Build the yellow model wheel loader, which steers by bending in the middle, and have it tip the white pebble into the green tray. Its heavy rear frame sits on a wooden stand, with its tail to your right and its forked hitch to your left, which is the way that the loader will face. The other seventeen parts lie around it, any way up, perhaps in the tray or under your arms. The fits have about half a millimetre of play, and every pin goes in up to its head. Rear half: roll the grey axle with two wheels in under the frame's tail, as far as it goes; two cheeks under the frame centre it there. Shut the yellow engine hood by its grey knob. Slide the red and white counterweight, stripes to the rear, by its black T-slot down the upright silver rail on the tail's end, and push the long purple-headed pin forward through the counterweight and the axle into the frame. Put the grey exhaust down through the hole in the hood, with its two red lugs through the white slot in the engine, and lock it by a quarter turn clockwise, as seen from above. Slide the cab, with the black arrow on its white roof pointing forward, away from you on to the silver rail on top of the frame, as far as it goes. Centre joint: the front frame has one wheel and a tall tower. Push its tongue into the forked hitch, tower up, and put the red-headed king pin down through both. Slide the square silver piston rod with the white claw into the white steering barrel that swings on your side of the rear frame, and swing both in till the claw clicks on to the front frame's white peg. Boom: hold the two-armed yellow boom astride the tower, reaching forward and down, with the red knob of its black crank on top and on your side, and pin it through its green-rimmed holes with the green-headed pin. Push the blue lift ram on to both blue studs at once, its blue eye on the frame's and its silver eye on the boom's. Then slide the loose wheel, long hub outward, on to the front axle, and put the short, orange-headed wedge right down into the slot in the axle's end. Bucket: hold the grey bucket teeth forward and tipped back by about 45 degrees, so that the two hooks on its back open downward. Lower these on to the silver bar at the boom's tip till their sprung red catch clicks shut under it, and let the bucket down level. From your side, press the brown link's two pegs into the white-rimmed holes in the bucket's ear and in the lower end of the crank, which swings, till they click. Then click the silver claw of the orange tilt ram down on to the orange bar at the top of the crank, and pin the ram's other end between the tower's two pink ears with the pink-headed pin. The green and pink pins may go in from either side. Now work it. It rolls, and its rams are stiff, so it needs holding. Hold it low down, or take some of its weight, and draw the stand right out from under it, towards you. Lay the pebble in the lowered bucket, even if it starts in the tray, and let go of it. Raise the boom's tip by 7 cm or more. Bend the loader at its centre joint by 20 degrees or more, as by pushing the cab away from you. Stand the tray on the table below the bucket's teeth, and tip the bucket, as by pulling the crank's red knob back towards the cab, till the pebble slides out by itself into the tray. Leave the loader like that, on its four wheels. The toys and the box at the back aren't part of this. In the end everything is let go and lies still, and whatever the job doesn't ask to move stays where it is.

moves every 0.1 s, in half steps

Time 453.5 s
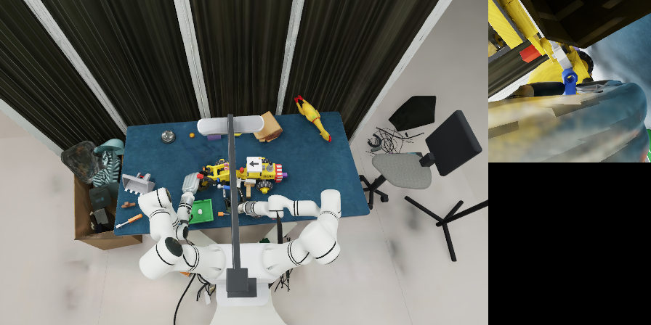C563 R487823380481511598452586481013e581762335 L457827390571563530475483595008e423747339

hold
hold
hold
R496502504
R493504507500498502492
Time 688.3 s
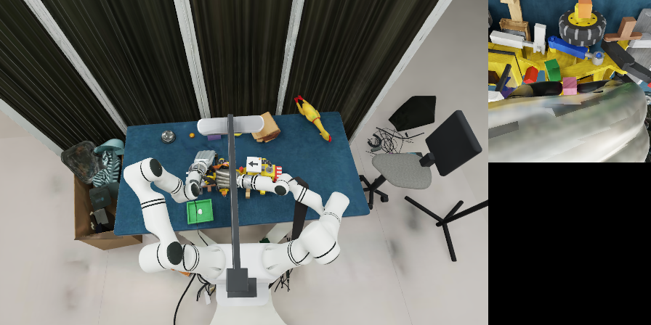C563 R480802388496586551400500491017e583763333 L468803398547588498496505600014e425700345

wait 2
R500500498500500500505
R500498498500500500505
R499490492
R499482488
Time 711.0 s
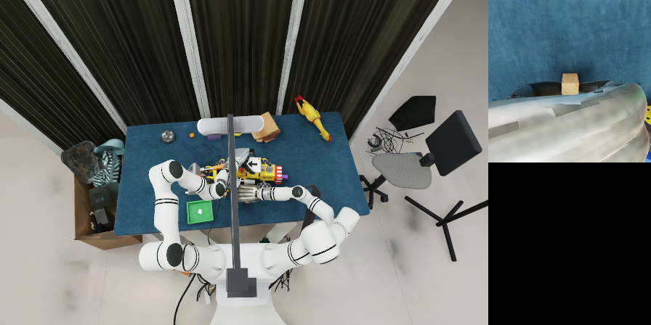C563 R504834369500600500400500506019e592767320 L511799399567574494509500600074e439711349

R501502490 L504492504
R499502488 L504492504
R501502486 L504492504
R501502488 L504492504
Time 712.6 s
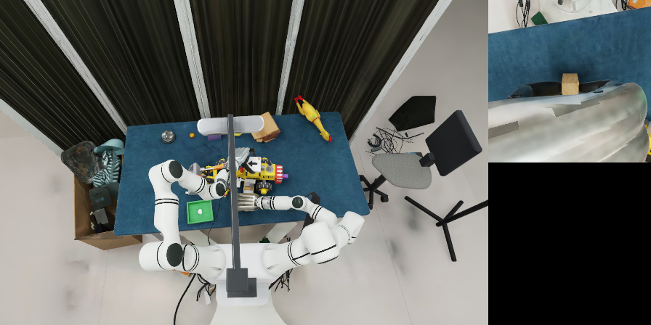C563 R503834359500600499400500506019e596767315 L511798399567574494508500600074e439711349

R501502488 L502496502
R501502486 L502496502
R501502488 L502496502
R501502488 L502496502
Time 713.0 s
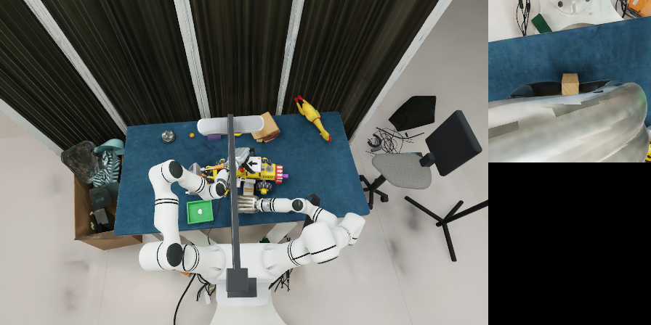C563 R503834356500600500400500506019e596767314 L511798399567574494509500600074e439711349

R501500486 L502496502
R501500486 L502496502
R501502488
R501502488
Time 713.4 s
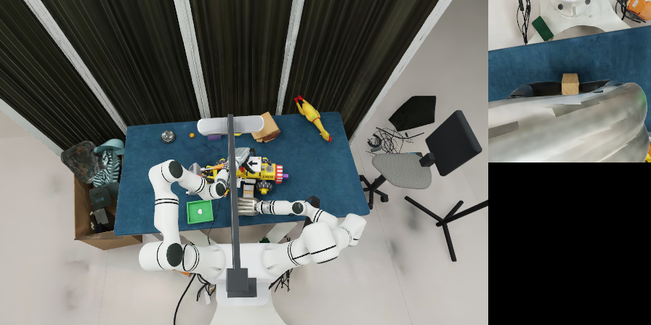C563 R503834354500600500400500506019e597766313 L511798399567574494509500600074e439711349

R501500488
R501500488
R501502486
R501502488
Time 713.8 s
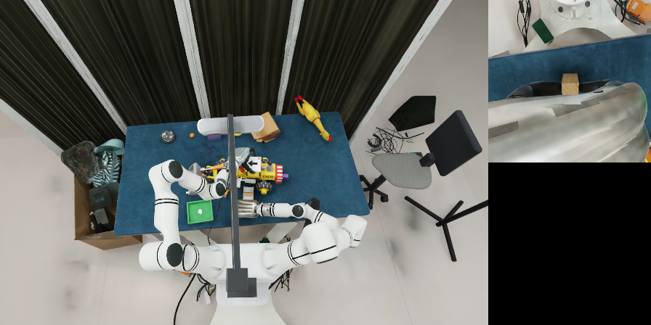C563 R503834351500600500400500506019e598766311 L511798399567574494509500600074e439711349

R501500488
R501500486
R501502488
R501502488
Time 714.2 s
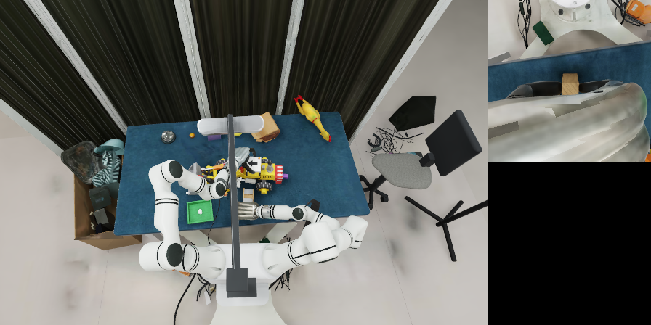C563 R503834348500600500400500506019e599766310 L511798399567574494509500600074e439711349

R499500486
R501500488
R501502488
R501502488
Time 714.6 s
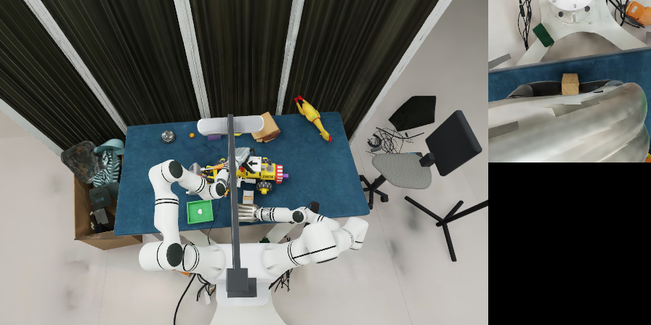C563 R502834346500600500400500506019e599766309 L511798400567574495509500600074e439711349

R501500488
R501500486
R499500486
R499502488
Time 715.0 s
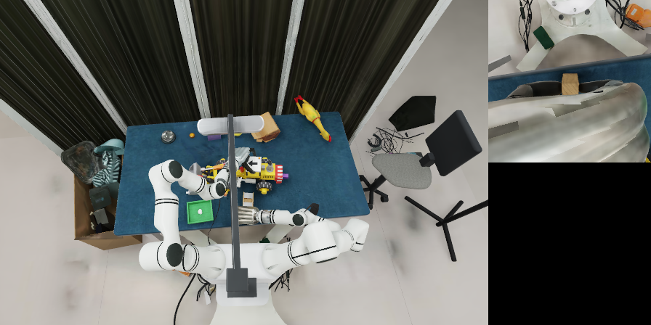C563 R502834343501600499400501506019e600766308 L511798400567574495509500600074e439711349

R501502488
R499500486
R499500486
R499500486
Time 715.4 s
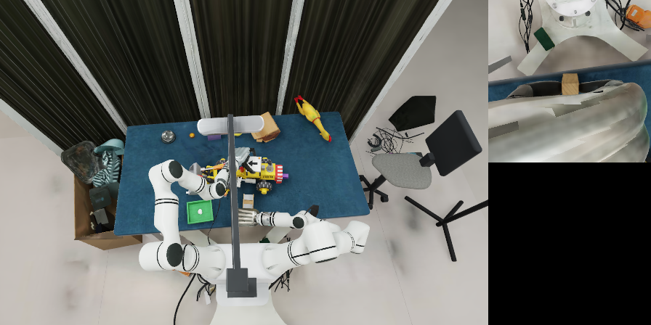C563 R503834341501600500400501506019e600766306 L511798400567574495509500600074e439711349

R497500484
R497500486
R497500486
R499500486
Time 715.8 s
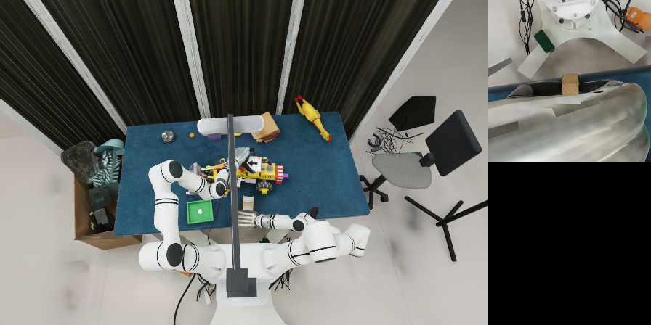C563 R502834338501600500400501506019e600767303 L511798400567574495509500600074e439710349

R499500486
R499500492
R498500496
hold
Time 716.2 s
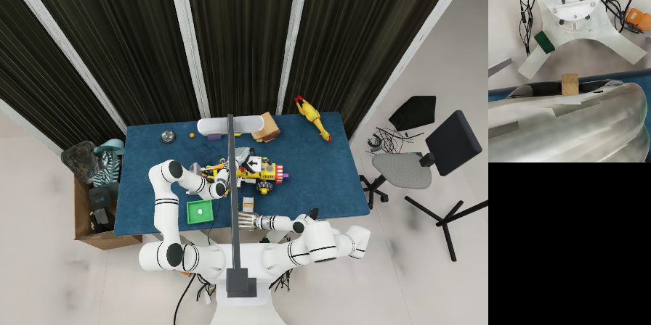C563 R502834337501600500400501506019e600767302 L511798400567574495509500600074e439711349

hold
R498500498500500500518 L500502500
R498500498500500500518 L500504500
R500500498500498500512 L500508500
L500510502
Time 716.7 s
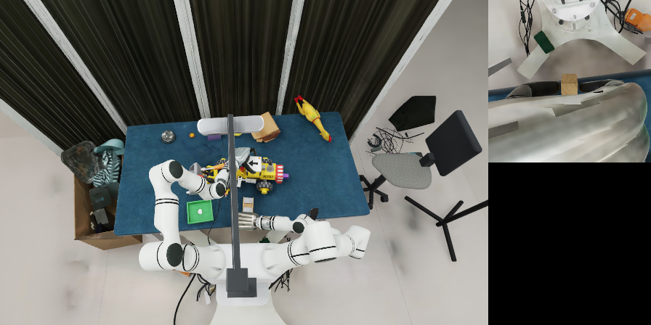C563 R502834337500600500400500506025e600767302 L511798400567574495509499600074e439711349

L498510500
L498510500
R500490500 L498512500
R500480500 L496512500
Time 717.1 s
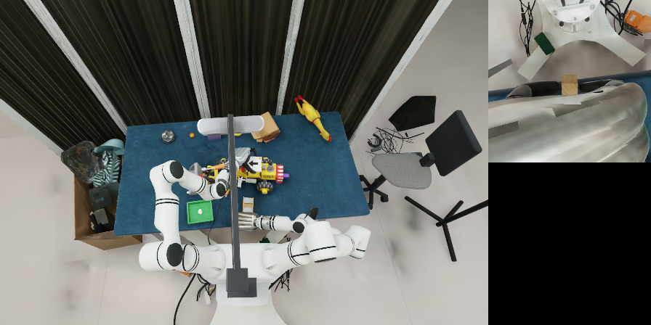C563 R502833336500600499400501506025e600767302 L512799400568574495509499600074e439712349

R500474504 L496512498
R502474502 L496512498
R502480502 L496512498
R502484502 L494512498
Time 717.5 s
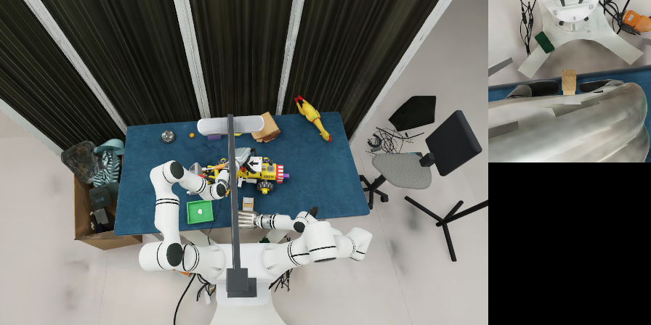C563 R502828337500600499400500505025e601767300 L512800400568573495509498600074e439713349

R502486502 L494512498
R502486502 L494512498
R502486502 L494512498
R500484502 L494510498
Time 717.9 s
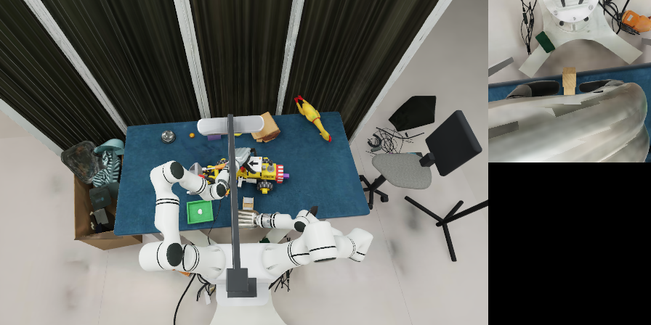C563 R502825337500600499400500505025e601767299 L512800400568573495509498600074e439713350

R502486502 L494510496
R502492502 L494512496
L494510496
L494510496
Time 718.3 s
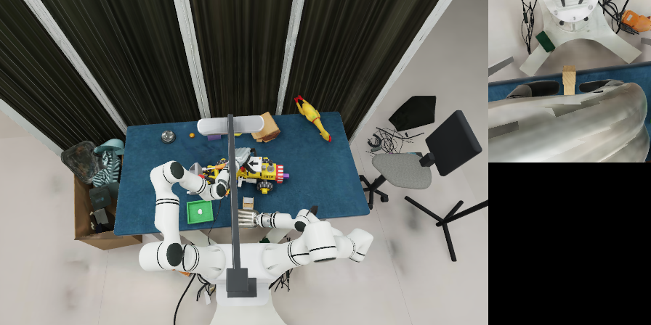C563 R502823337500600500400500505025e601767299 L512800400568573495509498600074e439713350

L494510496
L494510496
L494510496
L496510496
L496508498
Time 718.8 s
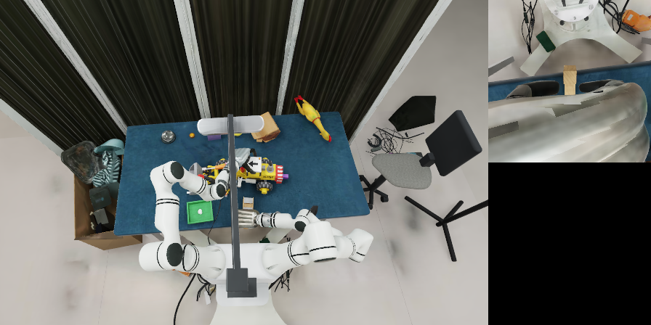C563 R502823337501600500400501505025e601767299 L512800400568574495509499600074e439713350

L498506498
L498504498
L498504498
L498508498
L498510498
L498510498
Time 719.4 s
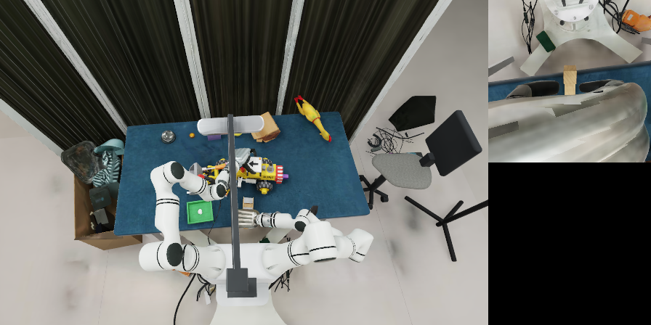C563 R502823337501600500400501505025e601767299 L512801400568573495509498600074e440714350

L496510498
L494510498
L494510498
L494510498
L494510498
L494510498
L494510498
L494508498
L494508498
L494510498
L494512498
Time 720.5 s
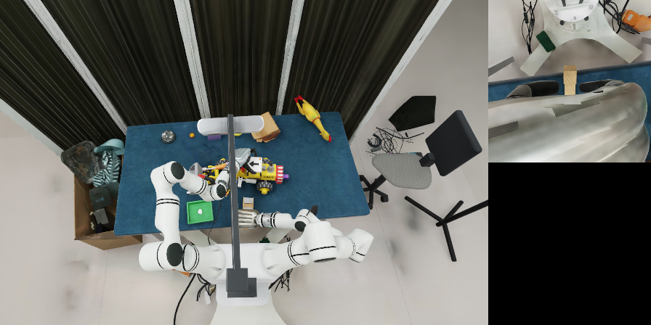C563 R502823337501600500400501505025e601767299 L512801400568573495509498600074e440714350

L494512498
L492514499
L492514499
L490514497
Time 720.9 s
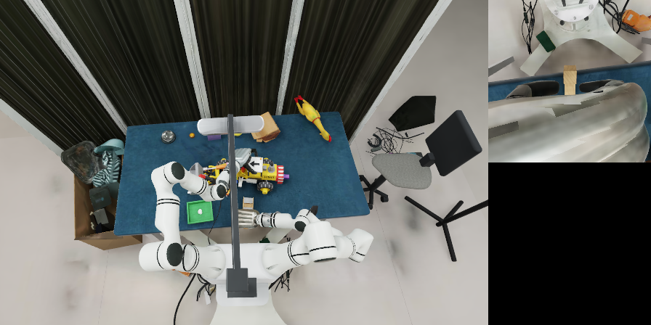C563 R502823337501600500400501505025e601767299 L513801400569573495509498600074e440715350

L488514497
L488514499
L488514499
L488514497
L488514497
L488514499
L488512497498500504524
L486510495498500504524
L486510495498498504520
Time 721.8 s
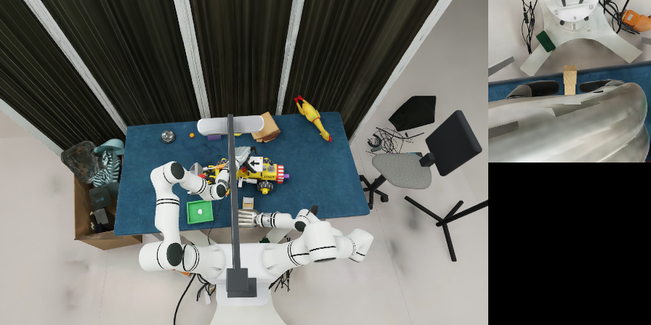C563 R502823337501600500400501505025e601767299 L512799402569573498508495600084e439714350

L492518481492500503507
L482508480492502503505
L472496480492502503500
L460490479492502503500
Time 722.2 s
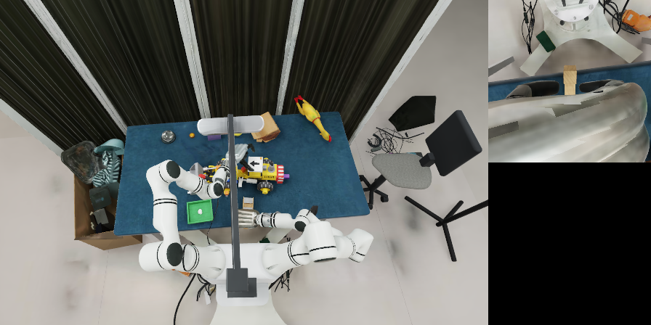C563 R502823337501600500400501505025e601767299 L508794403569572499507494600087e436710349

L456490472490504505500
L444492469490504505495
L443500465492504503495
L447508465490502503500
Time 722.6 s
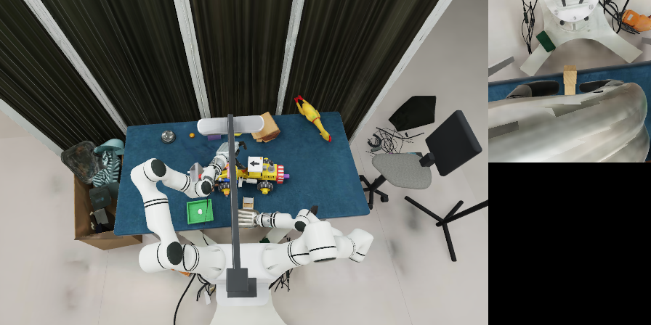C563 R502823337501600500400501505025e601767299 L499787401569572499508494600087e427703346

L468518469490502505500
L474518472492502505494
L473518468490504503494
L470516471490502503500
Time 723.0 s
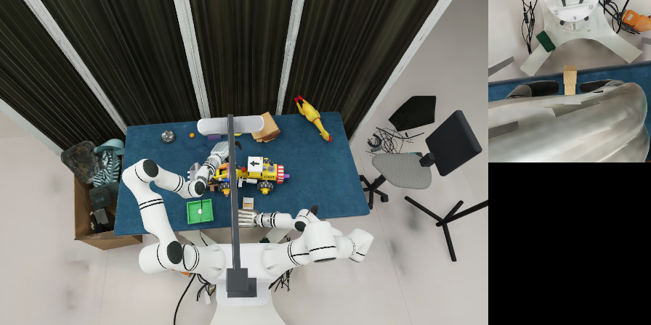C563 R502823337501600500400501505025e601767299 L493785401569572499507494600084e422700344

L476520472490502505500
L482522470490502503500
L482524470490502503500e481502492
L482524470490502503500
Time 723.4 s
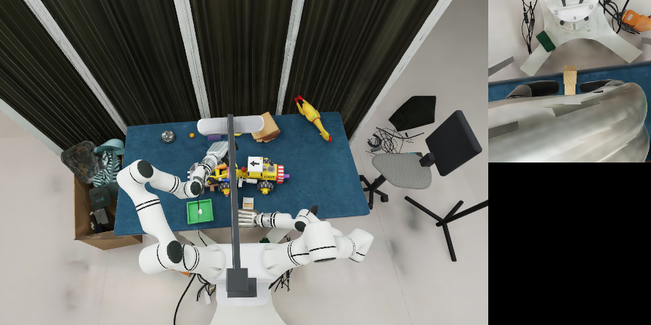C563 R502823337501600500400501505025e601767299 L490784400569573500507494600084e419699343

L486520473490504503500
L486520473490504503500
L490524473490502503500
L496528472490502503500
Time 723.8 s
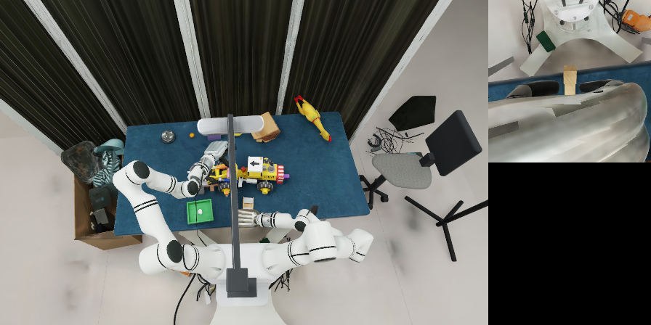C563 R502823337501600500400501505025e601767299 L488783400569573499507494600084e417698342

L498528474490502503500
L498528474490502503500
L498528474490504503500
L498528474490504503500
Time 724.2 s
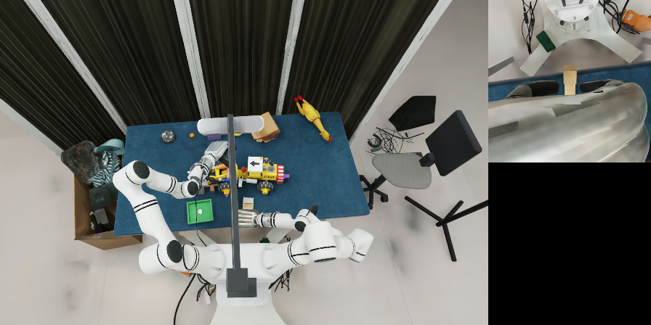C563 R502823337501600500400501505025e601767299 L488783399568573499508494600083e417698342

L498528474490502503500
L498528476490502503500
L498528476490502503500
L498528474490502503500
L498528474490502503500
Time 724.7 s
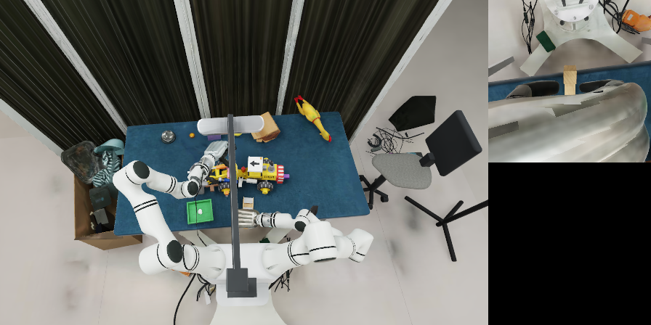C563 R502823337501600500400501505025e601767299 L488783400569573500507494600083e417698341

L498528474490502503500
L498528474488504503500
L498530474488504503500
L498528476490502503500
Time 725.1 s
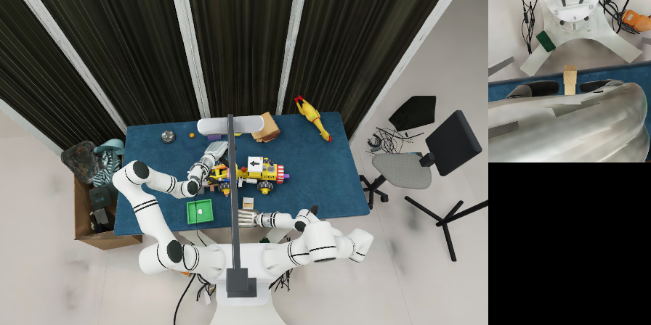C563 R502823337501600500400501505025e601767299 L488783399568573499508495600083e417698341

L498526476492502503500
L498528476490502503500
L500530472490504503500
L500530472490504503500
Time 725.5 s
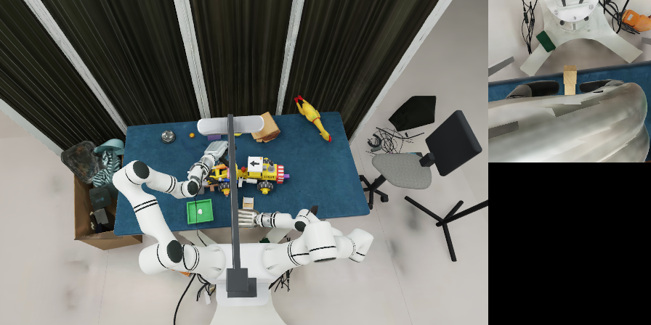C563 R502823337501600500400501505025e601767299 L488783400568573499508494600083e417698341

L498528474490502503500
L498528474490502503500
L498530474490502503500
L498530474490502503500
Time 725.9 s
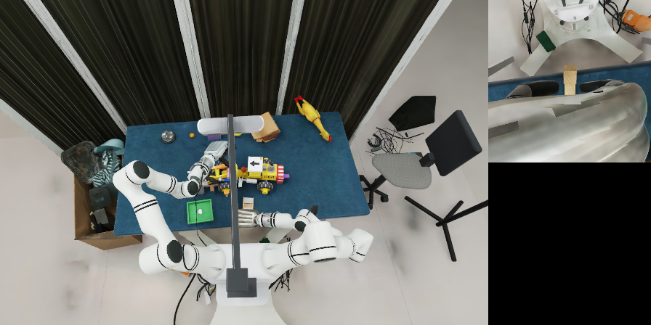C563 R502823337501600500400501505025e601767299 L488783400568573500507494600083e417698341

L498530474490502503500
L498528474488502503500
L498530474488504503500
L498528474490504503500
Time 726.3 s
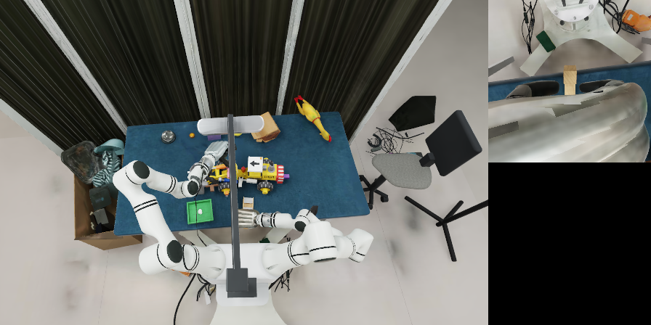C563 R502823337501600500400501505025e601767299 L488783399568573499508495600083e417698341

L498526476490502503500
L498526476490502503500
L498528474490502503500
L498528474490502503500
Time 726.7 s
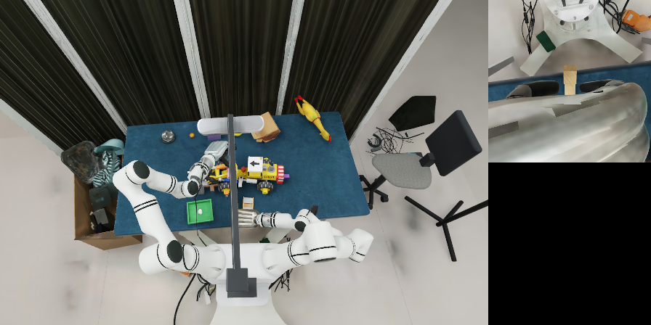C563 R502823337501600500400501505025e601767299 L488783400568573499507494600083e417698341

L498528474490502503500
L498528474490504503500
L498528474490504503500
L498528476490502503500
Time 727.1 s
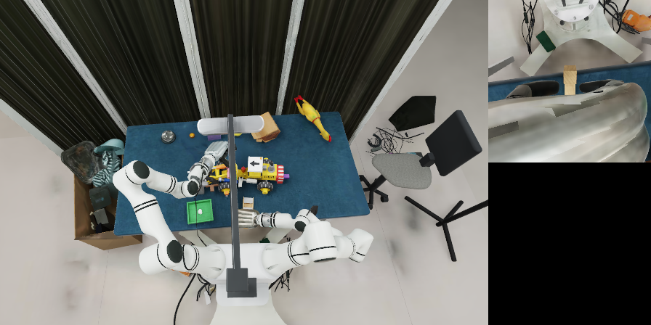C563 R502823337501600500400501505025e601767299 L488783399568573499508495600083e417698341

L496528476490502501500
L496528476490502501500
L498528476490502503500
L500526476490502503500
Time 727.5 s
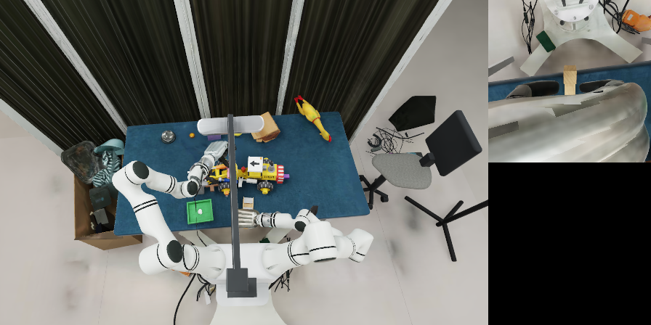C563 R502823337501600500400501505025e601767299 L488783399569573499507495600083e417698341

L500526476490502503500
L498528476492502503500
L498528476492502503500
L498528474490504503500
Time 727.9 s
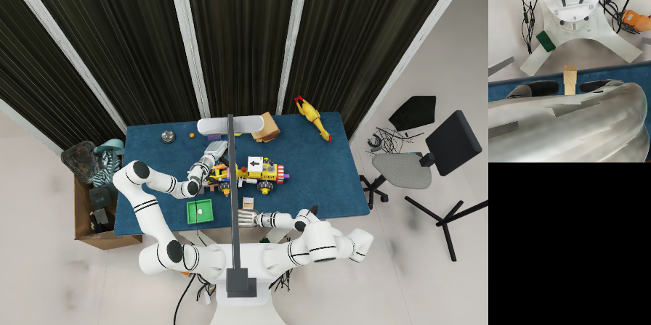C563 R502823337501600500400501505025e601767299 L488783400569573500507494600083e417698342

L498530472488504503500
L498528474490502503500
L498526476490502503500
L498528476490502503500
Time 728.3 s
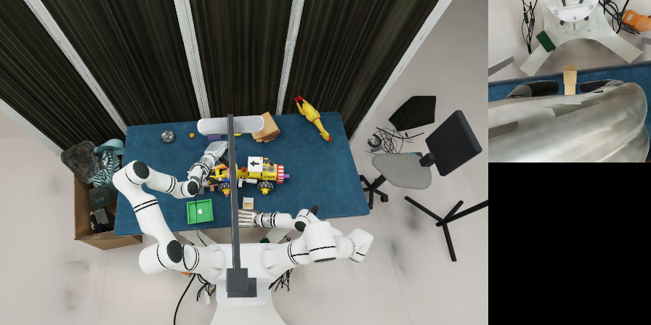C563 R502823337501600500400501505025e601767299 L488783399569573499507494600083e417698341

L498530474490502503500
L498528476490502503500
L498528474490502503500
L498528474490504503500
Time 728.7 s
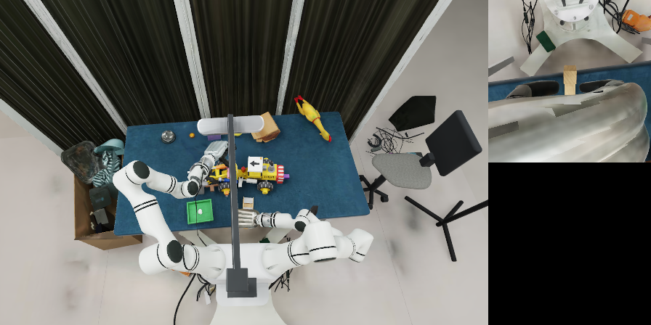C563 R502823337501600500400501505025e601767299 L488783400569573499507494600083e416698341

L491524463495516508495
L482520452501530514495
L474522450503534516494
L474526448503534516500
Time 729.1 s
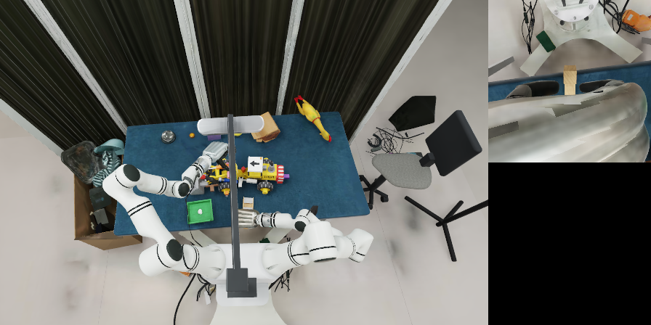C563 R502823337501600500400501505025e601767299 L486781395562578493527487596075e409697337

L474532450503534516494
L474536450505534516500
L470542449504532518494
L468542447504532518500
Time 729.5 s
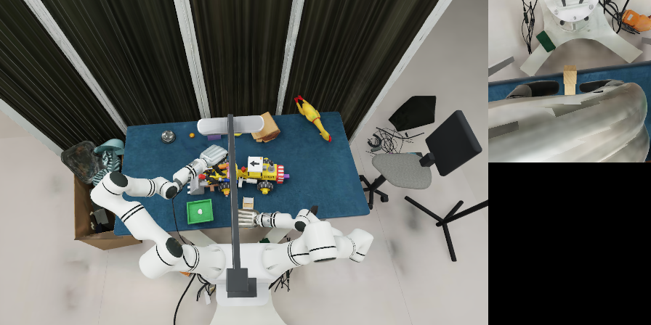C563 R502823337501600500400501505026e601767299 L481784388552584487550482585065e401700332

L466544449505532516494
L464548451506532519500
L462552451508532519494
L460552450508532519500
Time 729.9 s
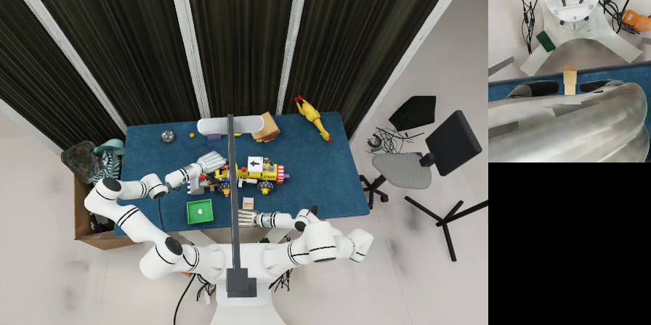C563 R502823337501600500400501505026e601767299 L476788381541590485570480568056e397702329

L458554452508532519495
L458552454506530519500
L457554456507530517495
L457554456509530517500
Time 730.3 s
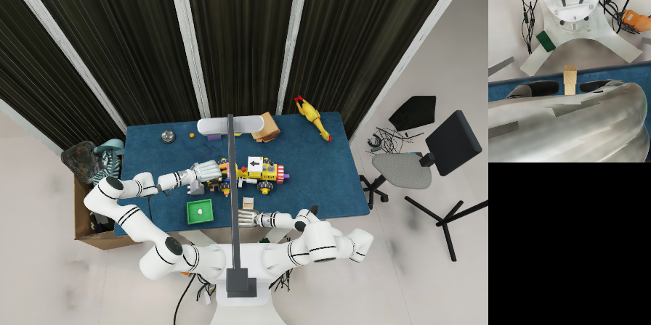C563 R502823337501600500400501505026e601767299 L469795373528595485586482547048e397702329

L459554458509528517500
L465548465507522513500
L468542473503516510500
L472538478501510510500
